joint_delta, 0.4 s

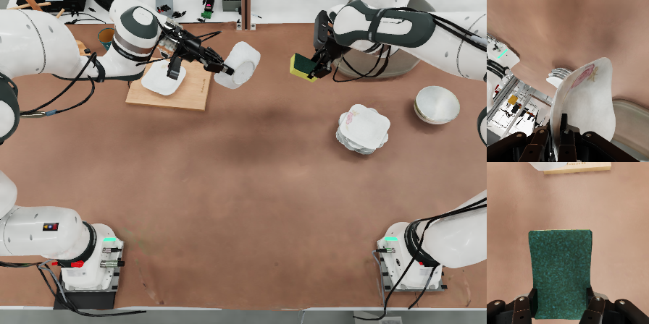R joints 22 13 1 -116 33 135 -81, 560 -216 217, 3 42 -91, 99 -14 -3, 54. L joints 1 20 -32 -110 -62 126 -99, 503 59 289, -18 -83 -52, 88 9 -46, 10. Camera -92 7 1032, 36 1 -93, 0 -100 -1

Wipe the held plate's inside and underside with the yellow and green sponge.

R609578456446237573745460 L523453541456595560871490
